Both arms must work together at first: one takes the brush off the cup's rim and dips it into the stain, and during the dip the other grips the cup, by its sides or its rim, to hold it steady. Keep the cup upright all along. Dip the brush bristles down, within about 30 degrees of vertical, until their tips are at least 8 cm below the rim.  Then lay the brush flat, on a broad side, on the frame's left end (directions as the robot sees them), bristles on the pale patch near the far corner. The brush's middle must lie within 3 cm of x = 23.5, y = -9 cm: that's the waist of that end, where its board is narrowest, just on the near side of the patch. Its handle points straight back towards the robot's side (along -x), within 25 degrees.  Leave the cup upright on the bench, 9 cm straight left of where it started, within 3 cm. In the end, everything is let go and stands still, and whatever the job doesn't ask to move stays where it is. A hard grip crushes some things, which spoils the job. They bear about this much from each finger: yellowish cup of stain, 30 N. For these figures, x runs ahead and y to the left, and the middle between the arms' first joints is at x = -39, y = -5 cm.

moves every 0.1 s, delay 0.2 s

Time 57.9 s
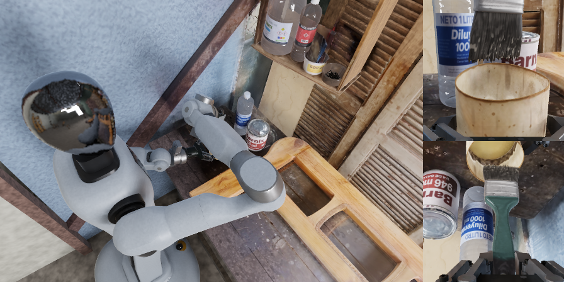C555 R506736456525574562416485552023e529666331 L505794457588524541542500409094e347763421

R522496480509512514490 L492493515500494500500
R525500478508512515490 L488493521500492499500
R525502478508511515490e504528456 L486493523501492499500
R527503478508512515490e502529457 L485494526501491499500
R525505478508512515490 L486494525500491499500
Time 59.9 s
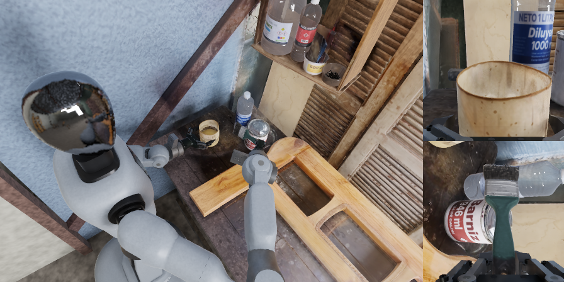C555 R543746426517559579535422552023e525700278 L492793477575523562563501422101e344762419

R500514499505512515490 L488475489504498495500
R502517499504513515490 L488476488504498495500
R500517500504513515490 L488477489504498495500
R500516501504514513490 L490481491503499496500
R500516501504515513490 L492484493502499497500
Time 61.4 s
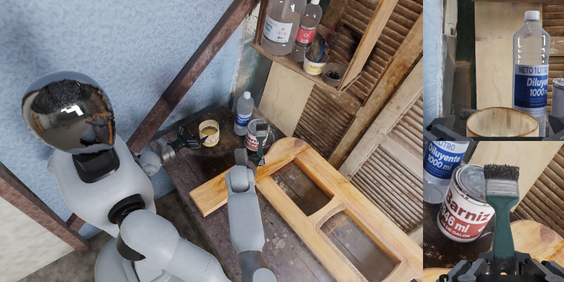C555 R547768425541560569591465477023e523718283 L484776470574507567567501426101e337757415

R498515501504517509490
R499515503504517509490e500515518
R498516503505517509490e502510520
R500515501504517508490
R498518501504517508490
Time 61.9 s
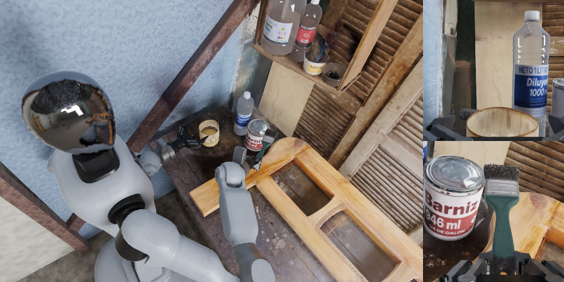C555 R547775426552562559583482447023e522727292 L484776470574507567567501426101e337757415

R498518502504518508490
R498520502504518508490e496515523
R498519502505518508490e496515523
R499520501503512505490
R497521502501506503490
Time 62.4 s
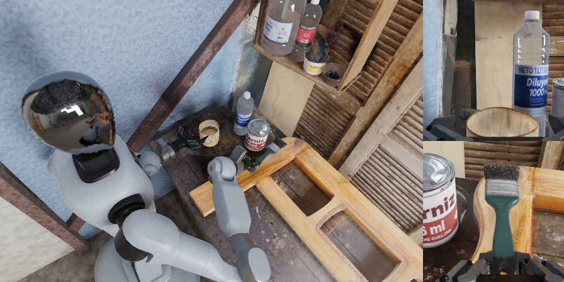C555 R547784425560565546562497422023e520735301 L484776470574507567567501426101e337757415

R499520500500503501490
R498519500
R498519500
R498516500
R498510500
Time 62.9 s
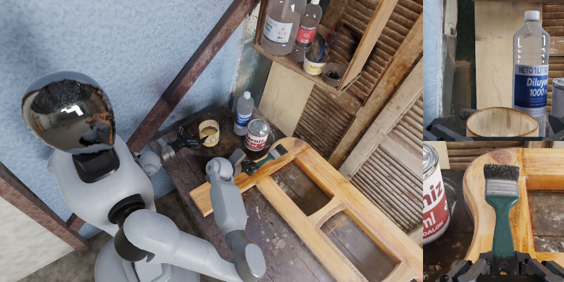C555 R547793426561566543557500418023e518739304 L484776470574507567567501426101e337757415

R498508501
R498508502
R498510500
R498506500
R498506500
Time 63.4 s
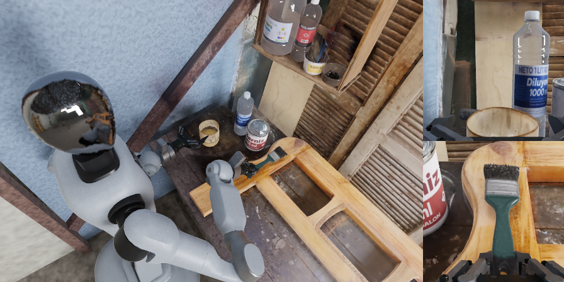C555 R547797426561567543557500418023e517740304 L484776470574507567567501426101e337757415

R498507501
R498509501
R498505501e496506500
R498502500e496505499
R498502500
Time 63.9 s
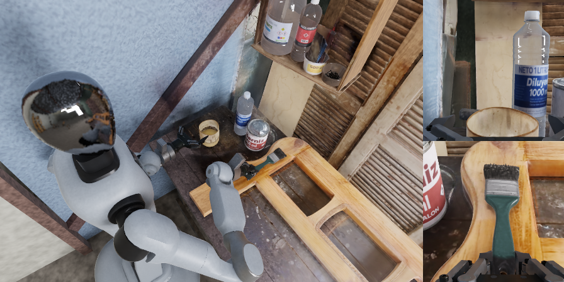C555 R547799426561566543558499418023e516741304 L484776470574507567567501426101e337757415

R498501500
R498501501
R498501501
R498501500
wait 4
R499501500500500500523
R499501500500500500523
R500501500500500500520
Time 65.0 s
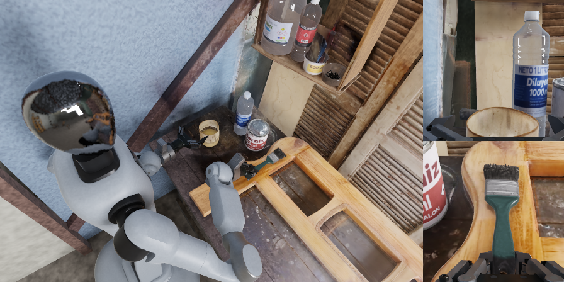C555 R547799426561566543558500418024e516742304 L484776470574507567567501426101e337757415

R501501499500500500507
R501501499
R501501499
R501501499
R497491496
R494481493
R488465494
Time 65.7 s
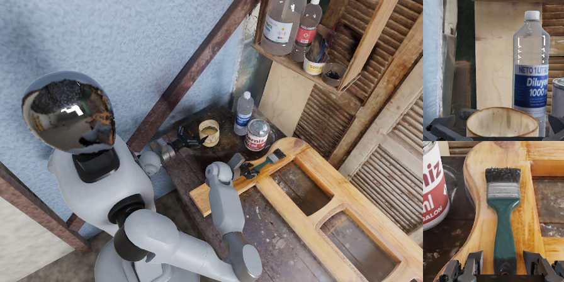C555 R546799425561567542557499418044e516742303 L484776470574507567567501426101e337757415

R486452495
R487454497
R490462498e501498498
R495478500e499501500
R498489502
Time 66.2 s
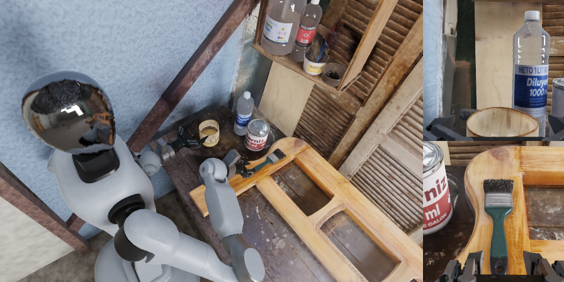C555 R540784420561567542558499418044e517740301 L484776470574507567567501426101e337757415

R499495502
R500495502
R500495502
R500495503
R500496502
R500497502
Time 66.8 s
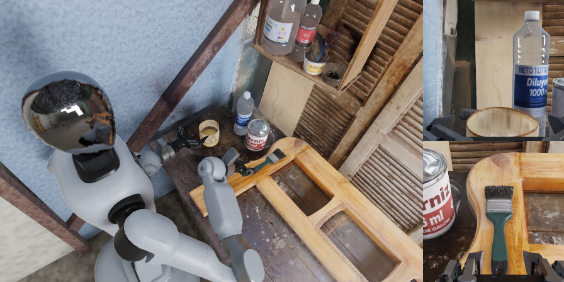C555 R540782420561567543558500418044e517740301 L484776470574507567567501426101e337757415

R500498501
hold
hold
hold
hold
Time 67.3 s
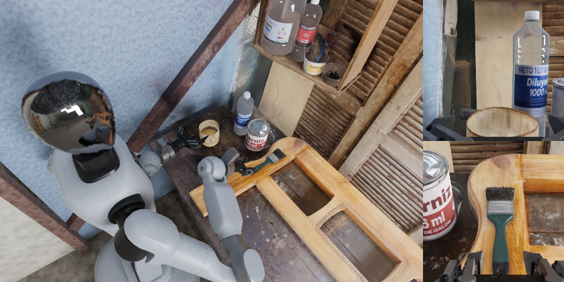C555 R540781421561567543558500418044e517740301 L484776470574507567567501426101e337757415

hold
hold
hold
hold
hold
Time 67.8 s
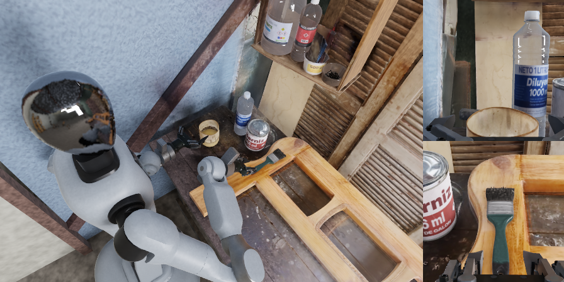C555 R540781421561567543558500418044e517740301 L484776470574507567567501426101e337757415

hold
hold
hold
hold
hold
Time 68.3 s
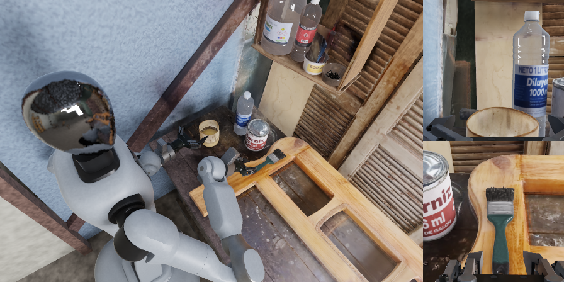C555 R540781421561567543558500418044e517740301 L484776470574507567567501426101e337757415

done
